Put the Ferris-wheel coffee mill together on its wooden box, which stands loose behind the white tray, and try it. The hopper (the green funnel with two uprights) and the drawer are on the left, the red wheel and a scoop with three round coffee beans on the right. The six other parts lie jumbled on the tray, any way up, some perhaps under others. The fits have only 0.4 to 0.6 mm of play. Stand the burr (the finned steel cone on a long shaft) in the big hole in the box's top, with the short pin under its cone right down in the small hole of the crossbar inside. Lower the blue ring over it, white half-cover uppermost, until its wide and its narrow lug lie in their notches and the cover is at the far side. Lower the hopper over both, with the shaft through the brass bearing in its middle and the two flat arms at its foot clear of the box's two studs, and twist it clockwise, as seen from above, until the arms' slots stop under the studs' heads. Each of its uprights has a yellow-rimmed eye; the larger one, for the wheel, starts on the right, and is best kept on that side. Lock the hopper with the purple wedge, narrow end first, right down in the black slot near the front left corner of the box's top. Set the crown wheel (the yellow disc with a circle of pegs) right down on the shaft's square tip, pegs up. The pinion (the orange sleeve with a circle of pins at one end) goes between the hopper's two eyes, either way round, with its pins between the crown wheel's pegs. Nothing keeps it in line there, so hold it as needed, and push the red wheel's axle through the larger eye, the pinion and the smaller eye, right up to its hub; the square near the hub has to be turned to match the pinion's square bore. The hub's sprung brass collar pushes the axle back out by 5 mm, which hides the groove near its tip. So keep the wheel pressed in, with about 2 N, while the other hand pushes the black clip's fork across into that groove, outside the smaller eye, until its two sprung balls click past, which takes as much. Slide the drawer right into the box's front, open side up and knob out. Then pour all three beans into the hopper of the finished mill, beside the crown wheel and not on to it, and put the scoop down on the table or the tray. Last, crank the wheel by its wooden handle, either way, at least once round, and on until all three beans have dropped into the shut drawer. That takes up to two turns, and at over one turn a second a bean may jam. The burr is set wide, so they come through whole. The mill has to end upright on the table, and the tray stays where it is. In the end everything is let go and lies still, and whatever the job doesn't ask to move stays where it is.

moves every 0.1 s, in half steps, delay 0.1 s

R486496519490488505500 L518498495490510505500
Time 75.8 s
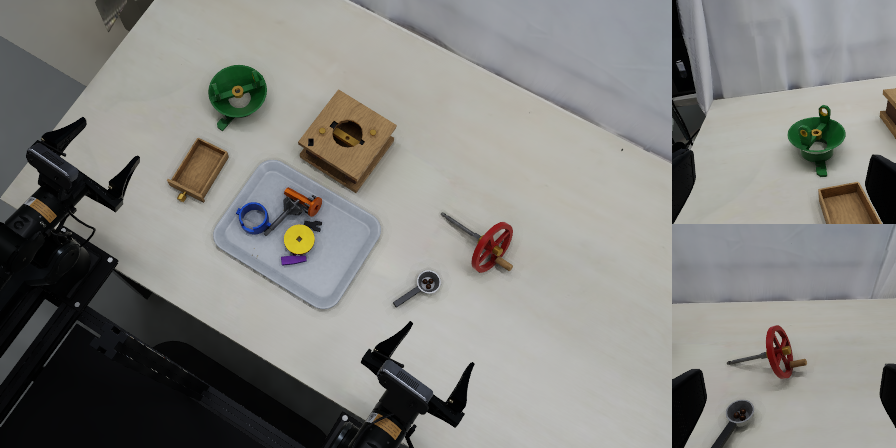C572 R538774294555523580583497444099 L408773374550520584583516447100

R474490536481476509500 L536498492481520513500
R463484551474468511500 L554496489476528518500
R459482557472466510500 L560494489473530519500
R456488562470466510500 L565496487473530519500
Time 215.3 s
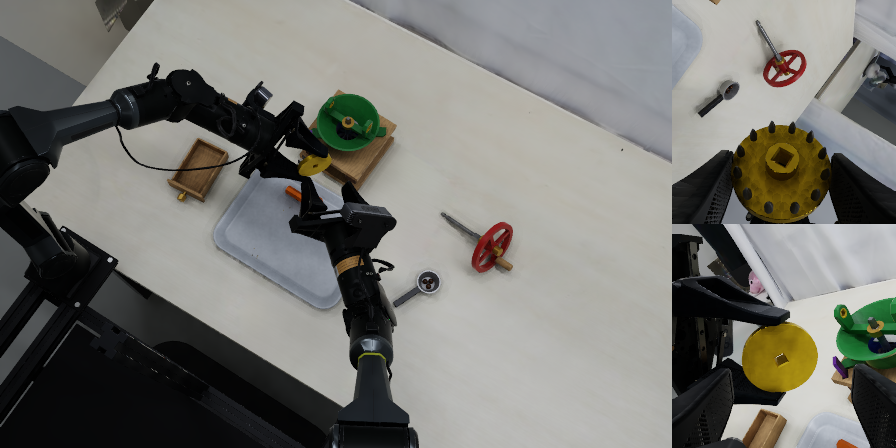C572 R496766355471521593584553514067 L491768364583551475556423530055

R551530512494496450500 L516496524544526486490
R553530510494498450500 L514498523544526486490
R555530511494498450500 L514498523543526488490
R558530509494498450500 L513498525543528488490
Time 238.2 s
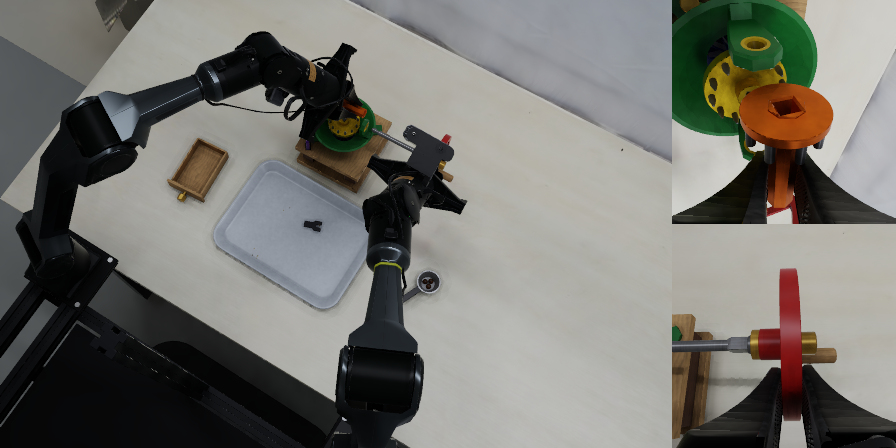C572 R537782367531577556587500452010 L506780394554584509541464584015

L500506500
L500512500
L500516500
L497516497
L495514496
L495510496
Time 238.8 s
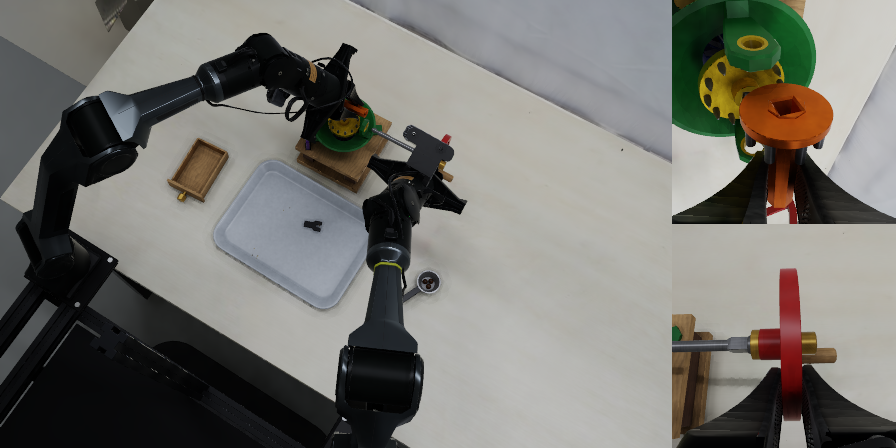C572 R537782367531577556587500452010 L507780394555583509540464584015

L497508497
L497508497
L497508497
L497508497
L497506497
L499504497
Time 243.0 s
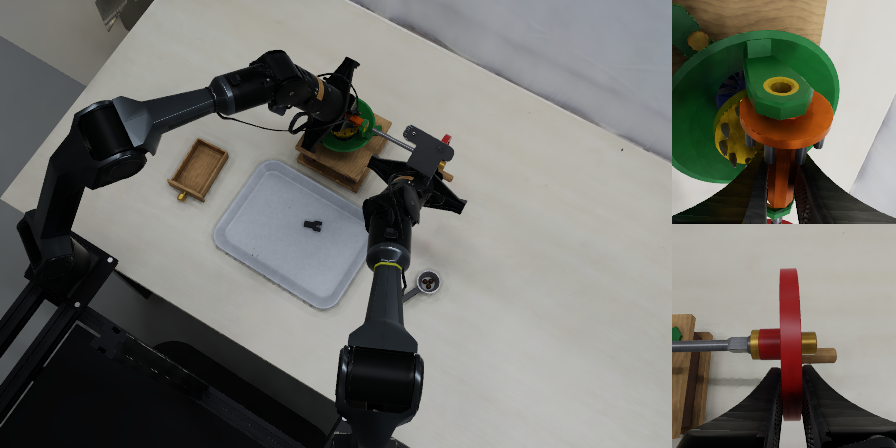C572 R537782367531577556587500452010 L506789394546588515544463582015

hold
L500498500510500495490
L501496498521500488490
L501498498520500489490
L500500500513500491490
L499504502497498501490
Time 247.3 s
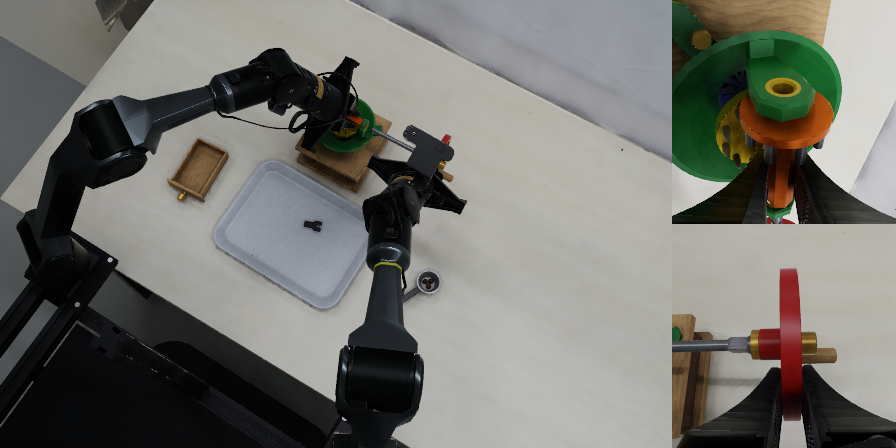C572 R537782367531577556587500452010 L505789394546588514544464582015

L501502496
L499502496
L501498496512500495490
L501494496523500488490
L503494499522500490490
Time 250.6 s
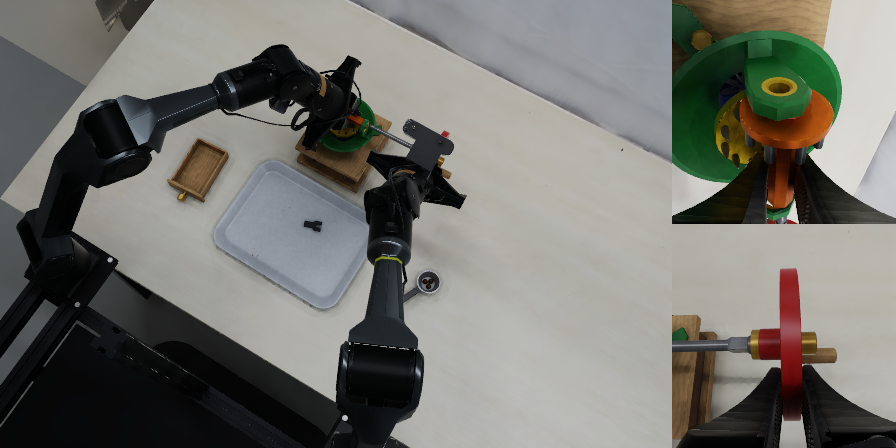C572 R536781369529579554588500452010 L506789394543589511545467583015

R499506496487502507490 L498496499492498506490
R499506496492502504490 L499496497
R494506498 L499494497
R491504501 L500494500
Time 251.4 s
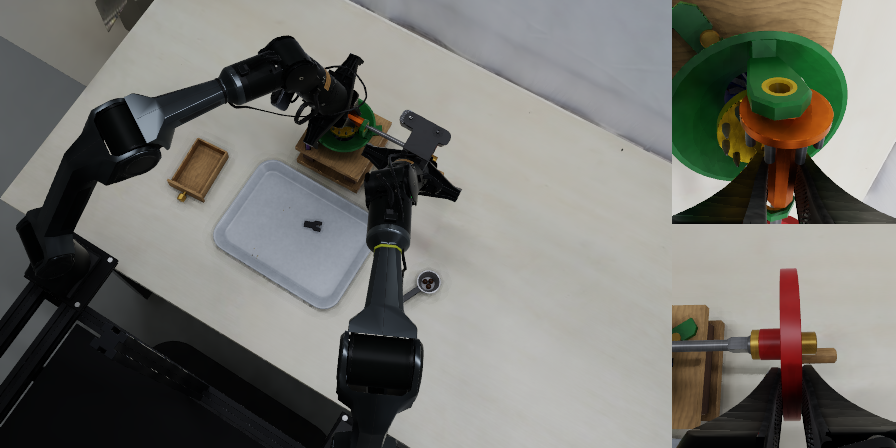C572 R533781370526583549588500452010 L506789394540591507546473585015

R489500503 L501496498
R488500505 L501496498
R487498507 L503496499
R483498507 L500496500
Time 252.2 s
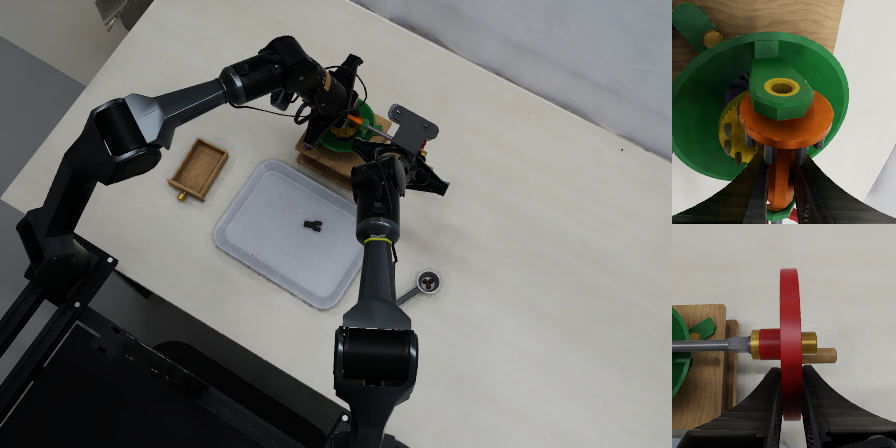C572 R529782372526583549588501452010 L505789394540591507546474585015

R488498505
R488498505
R486498506
R488498505
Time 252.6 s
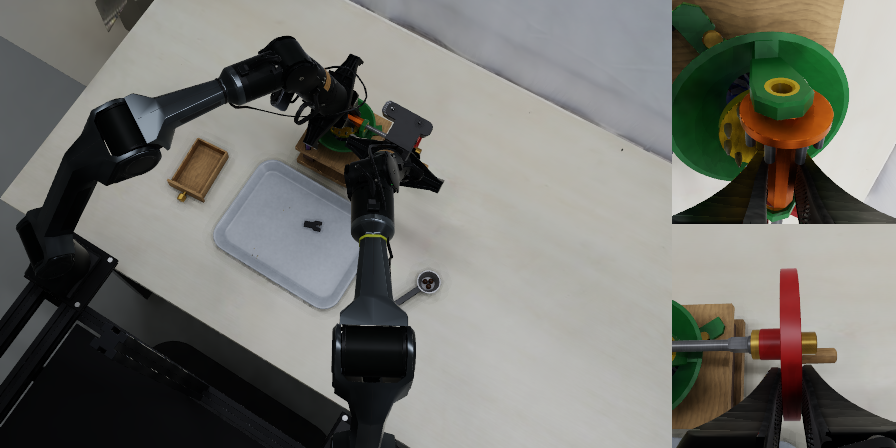C572 R527782374526583549588501452010 L505789394540591507546474585015

R488498505
R488498505
R491498503
R491498503
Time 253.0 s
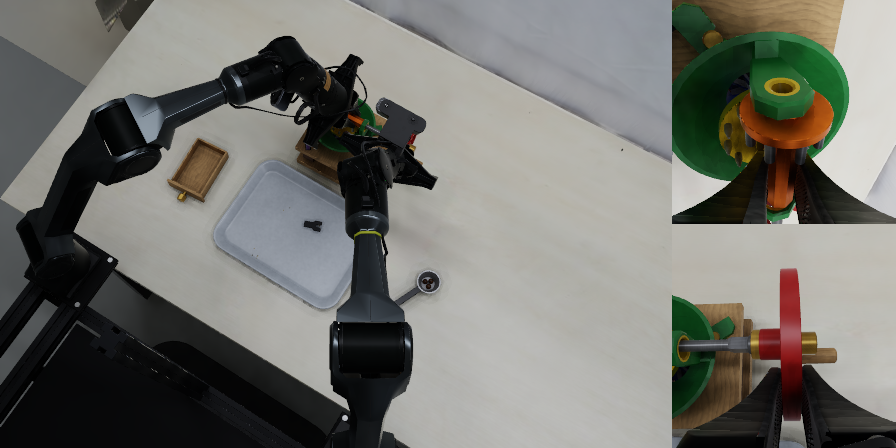C572 R524782375526583549588501452010 L505789394540591507546474585015

R493498502
R496498501
hold
hold
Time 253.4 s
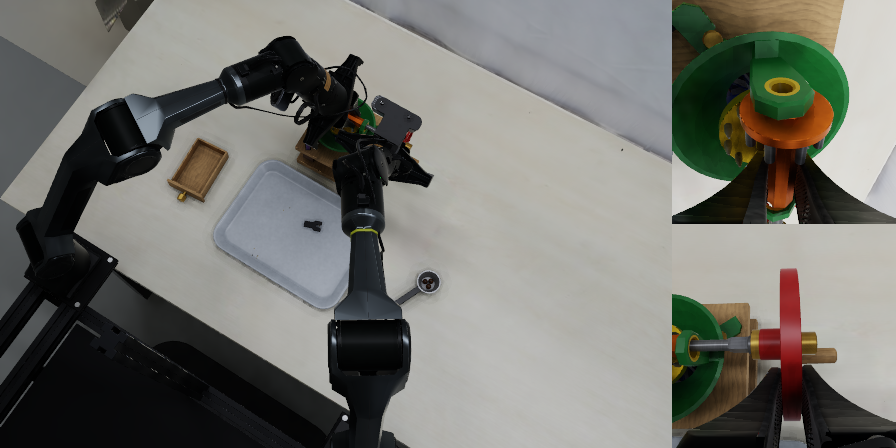C572 R523782375526583549588501452010 L505789394540592507546474585015

hold
hold
hold
hold
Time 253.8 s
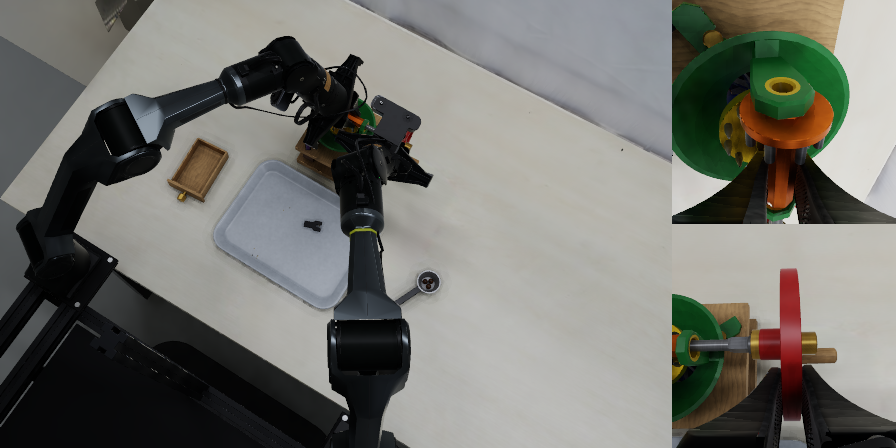C572 R523781375527583549588500452010 L505789394540592507546474585015

hold
L499498502501500498514
L499498502501500498514
L497500501500500500510
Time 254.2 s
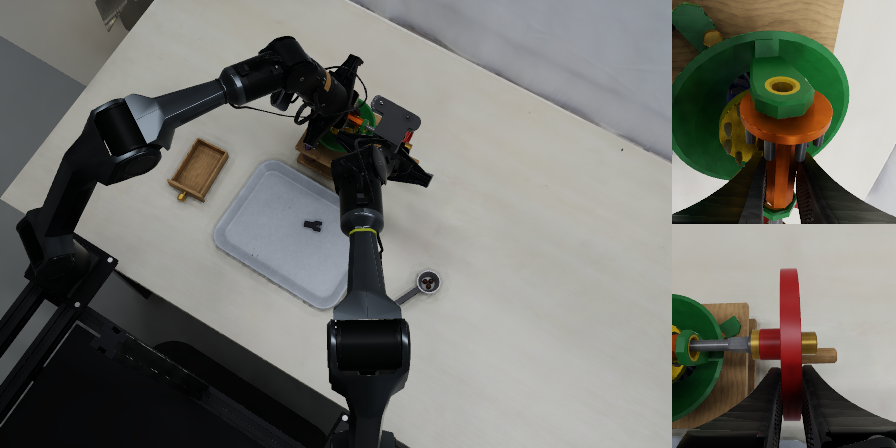C572 R523781375527583548588500452010 L505789394540592507546474585022

hold
L501496503
L501496503
L493472502
L483452501
L457442503495500496500
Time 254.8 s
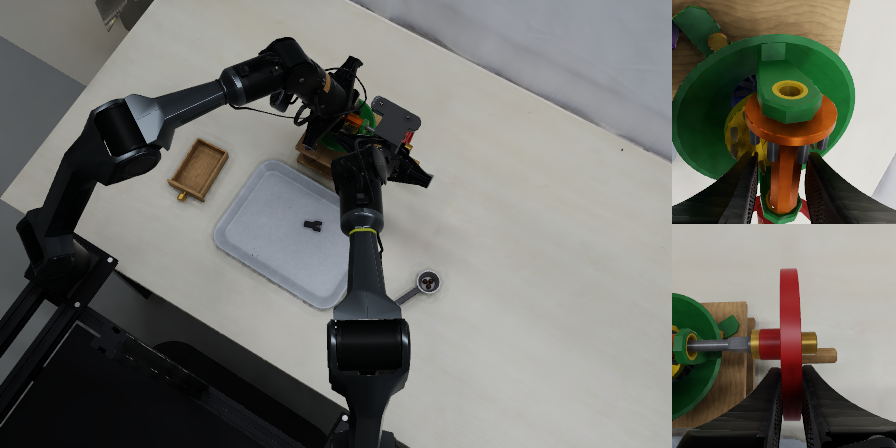C572 R523782375527584548588499452010 L505789393539592506546474585027

L437438508491502495500
L443456509491502495500
L436478505489502495500
L425492498486502491500
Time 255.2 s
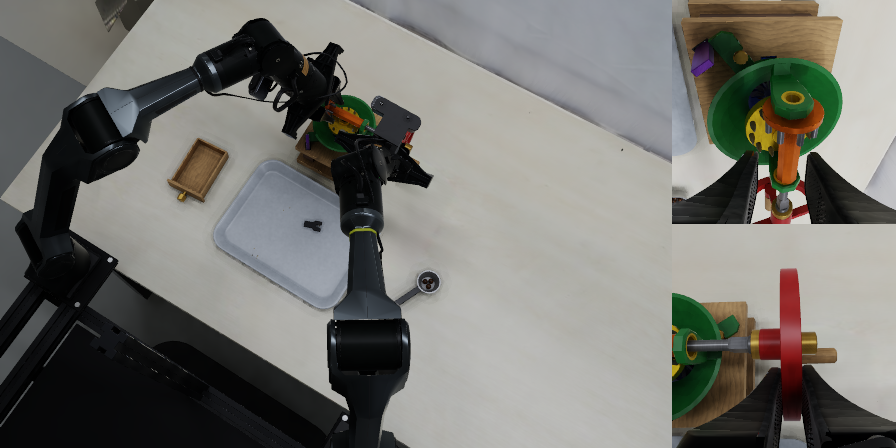C572 R523782375527584548588499452010 L496781394540592502546478586027

L430494495486502490500
R495500503 L446510485486500485500
R490500505 L460528473484498485500
R490500505 L476530476488496486500
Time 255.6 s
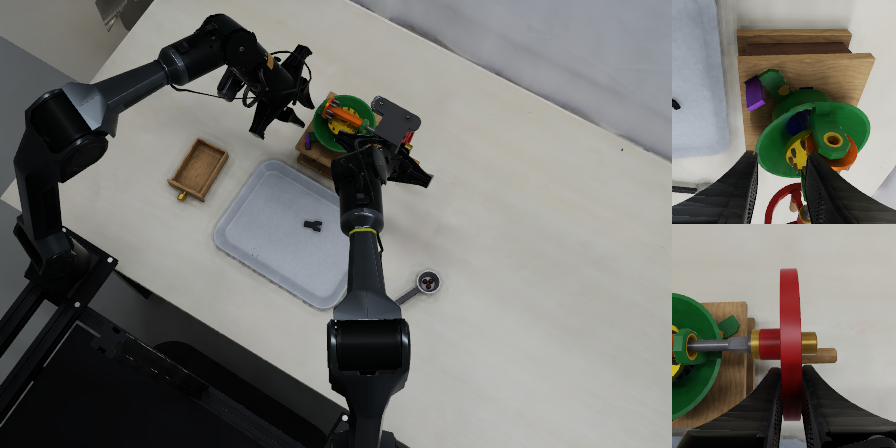C572 R523781375527583548588499452010 L484783391543590493546485587027

R487500507 L486538471489494488500
R486502506 L489544469489492488500
R486502506 L488552465488490490500
R486504506 L487556462490486493500
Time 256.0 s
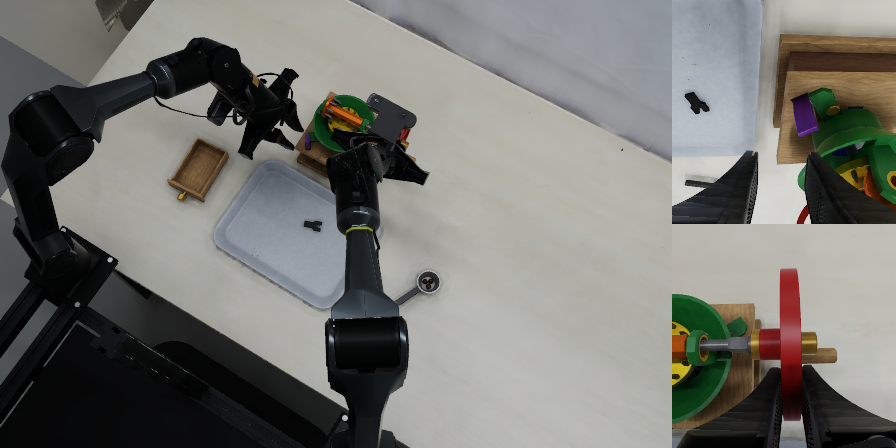C572 R521781376527583549588500452010 L480792384547587486544491590027

R485502508 L485556462492484493500
R486504506 L485550466494484494500
R486504506 L498546458495482496500
R486502506 L512544447496480499500
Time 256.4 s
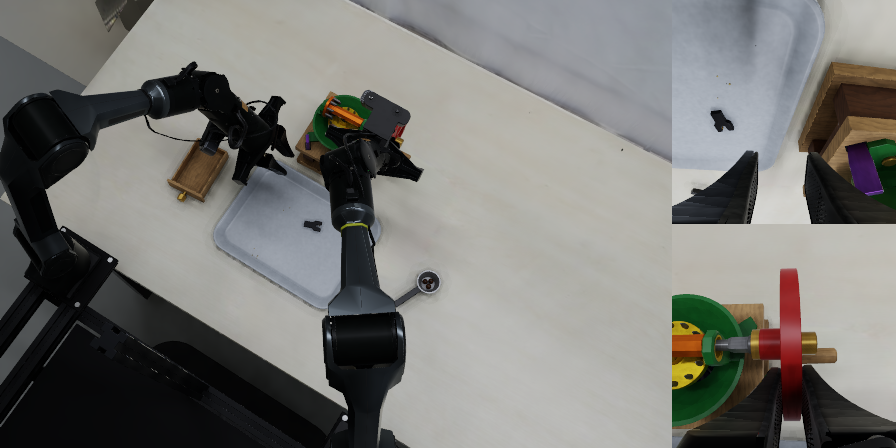C572 R519781378527583549588500452010 L476802377549586484536497593027

R486502504 L518536449496482499500
R489502503 L523530453496482501500
R493504502 L523524459497482501500
R493502502 L520522462497484501500
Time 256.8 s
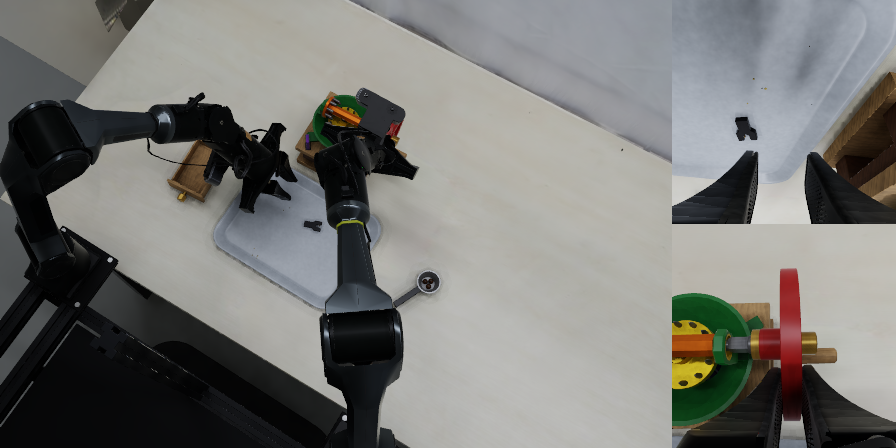C572 R517781378527583548588499452010 L478808367549586486529499596027

R493502502 L516524467497486501500
R493502502 L512522474497488501500
R495502503 L509518484499490502500
L507516490499490502500
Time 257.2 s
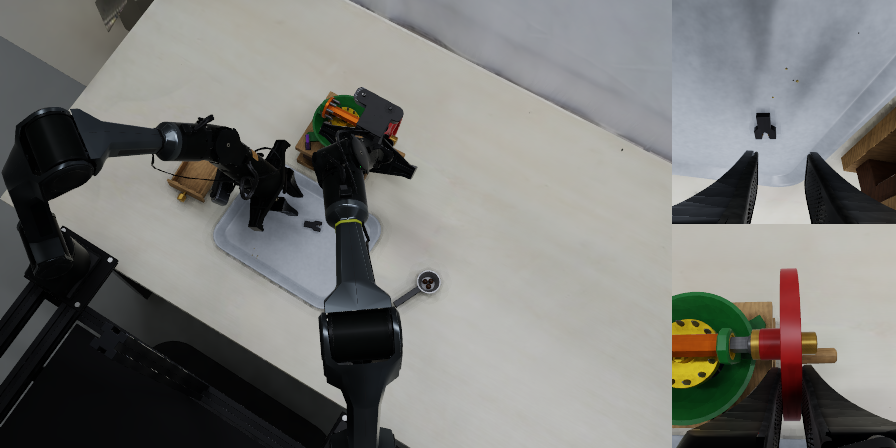C572 R517781379527583548588499452010 L481811361550586488524500597027

L505514489499492502500
L504516489499492502500
L504516489499492504500
L504516489497492503500
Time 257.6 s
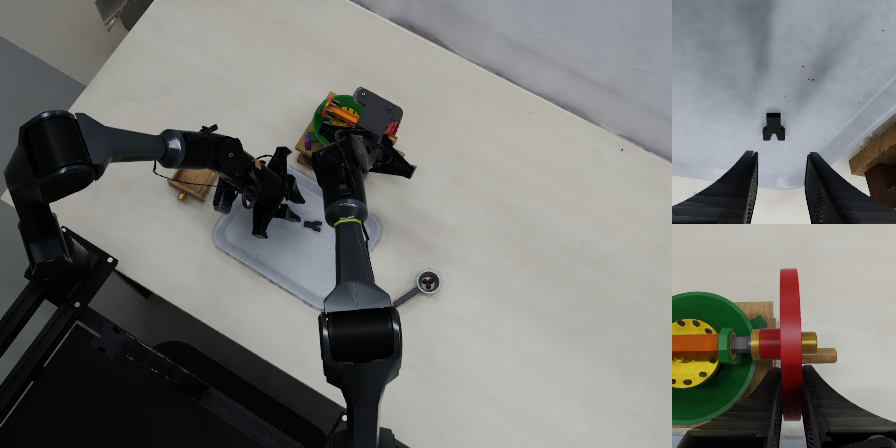C572 R516782379527583548588499452010 L482812359549586489521500598027

L503514490497494501500
L501512496
L500510500
L501508503
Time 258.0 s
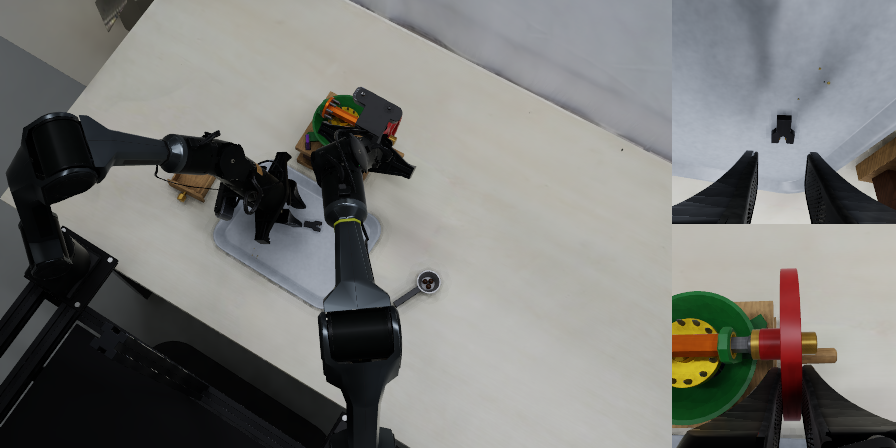C572 R516782379527583548588499452010 L482813357549586489519502598027

L501508503
L499508502
L501506503
hold
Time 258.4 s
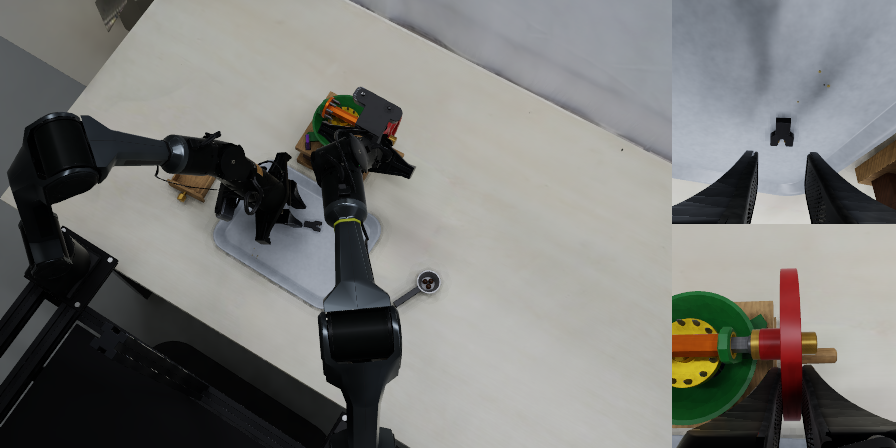C572 R516782379527583548588499452010 L482814357549586489518502598027

hold
hold
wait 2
R497498501 L511522497
R495498503499500502490 L525544495
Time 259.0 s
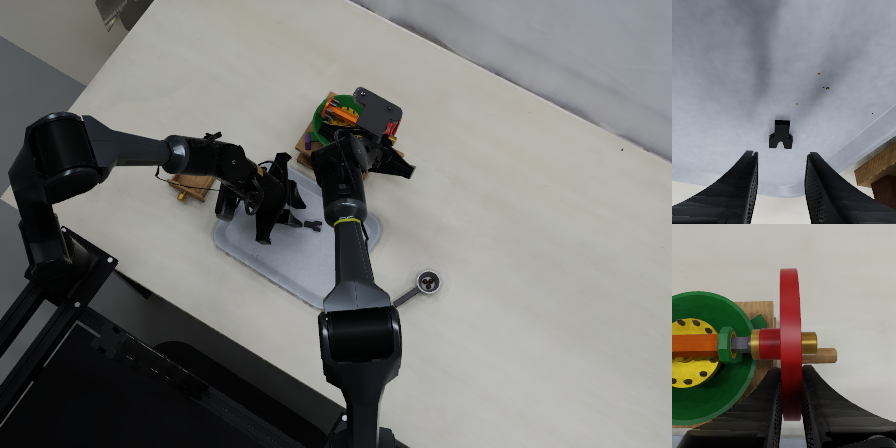C572 R516782379527583548588499452010 L482814357549587489518502598027

R492498504 L527548494
R490498505 L528538498
R489500507 L523522501
R487500507 L518516501
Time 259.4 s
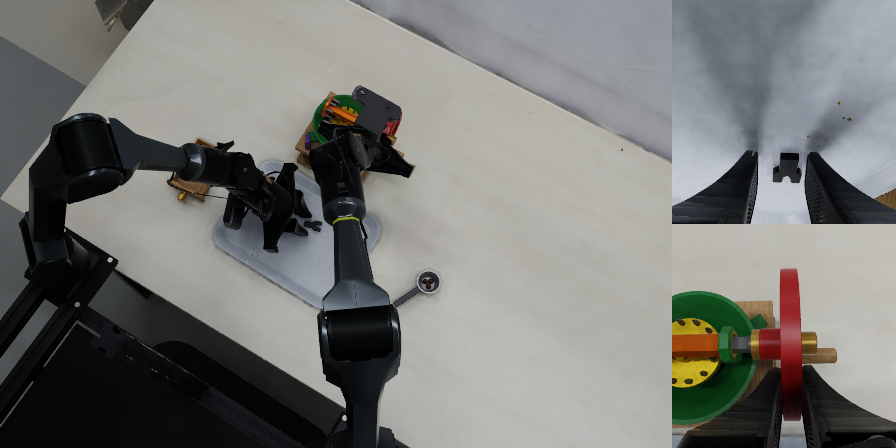C572 R516781379528584547587498451010 L485822356548587489518502598027

R490500505 L512510502
R492500504 L506510502
R492500504 L502508501
R492500504 L500508500
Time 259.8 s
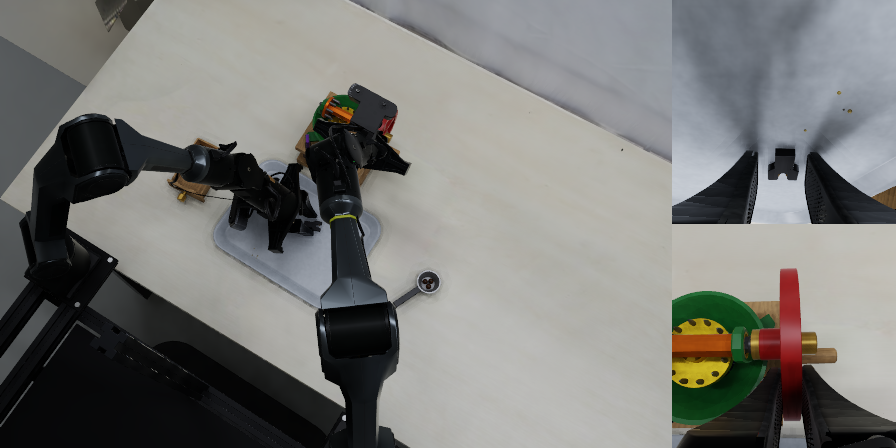C572 R514781380527584548588499452010 L487823356550586490518501598027

R495498503 L500508500
R493498502 L500508500
R495500503 L500508500501500503477
R495500503 L498508499501500503477
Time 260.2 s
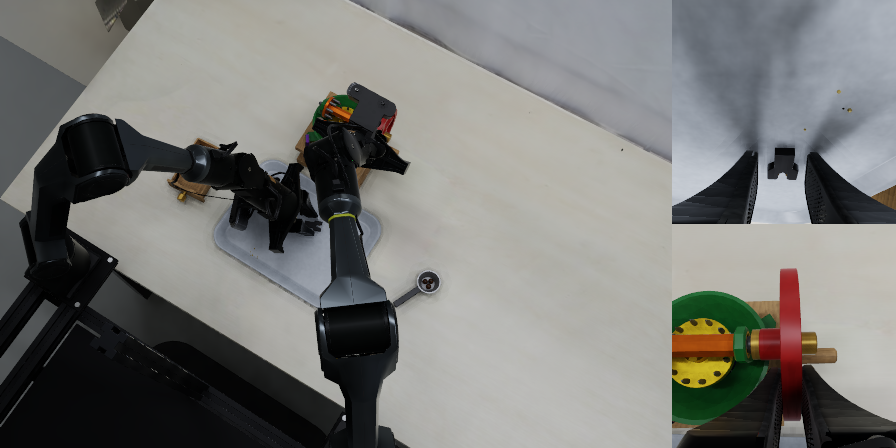C572 R514781380528584547587498452010 L487823356550586490518501598021

R495500503 L496508505501498503490
R495500503 L494508506
R495500503 L494508506
R495500503 L494508506
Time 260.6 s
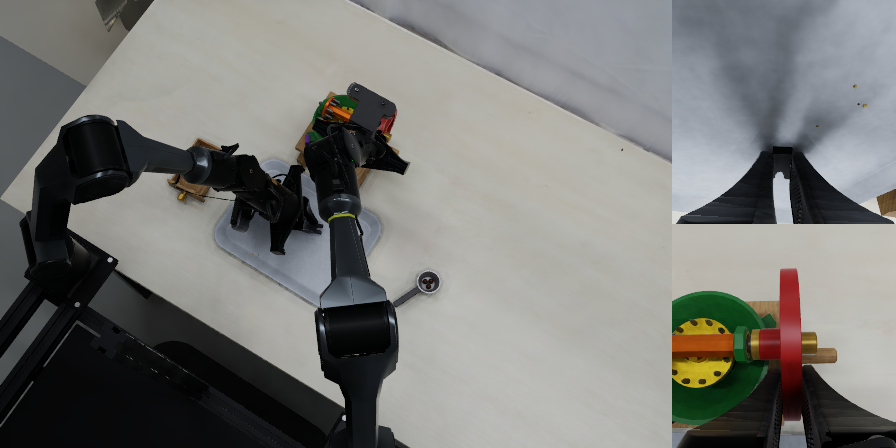C572 R514781380528584547587498452010 L488823355550586489518502598010

R495500503 L494506506
R495500503 L494506506
R495500503 L494506506
R495500503 L494506505
R497500503 L494504505
R497500503 L496504505
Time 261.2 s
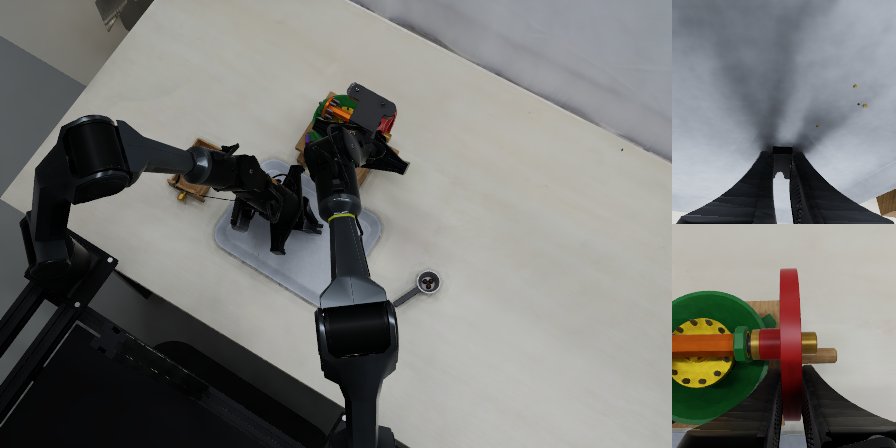C572 R514781380528584547587499451010 L488823355550586489518502598010

R497498503 L496504505
R497498503 L496502505
R497500503 L496502505
R497500503 L496502505
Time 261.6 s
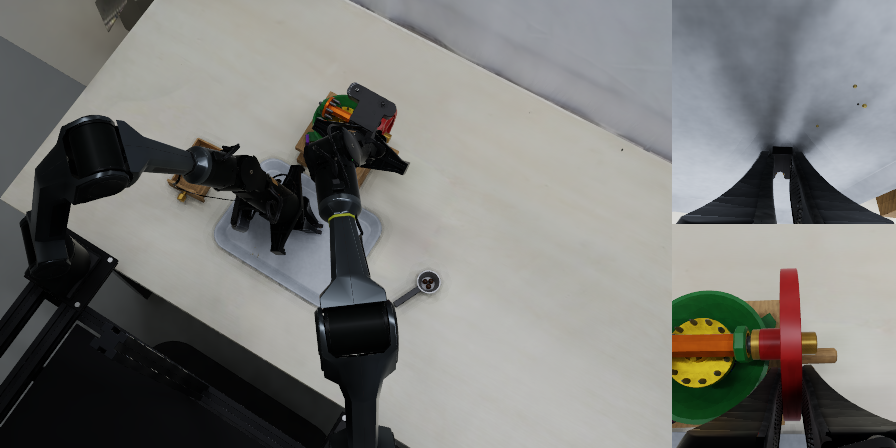C572 R514781380528584547587499451010 L488823356549586490518501598010

R497498503 L496500505
R497498503 L497500503
R497500503 L497494503
R497500503 L497486503
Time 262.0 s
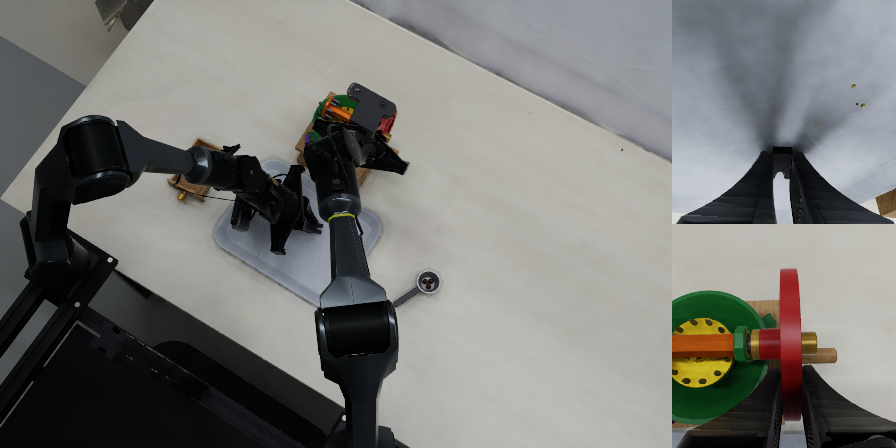C572 R514781380527584547587499451010 L488823356549586490518501598010

R497498503 L497474503
R497500503 L497464501
R497500503 L500458500
R497498503 L504452499
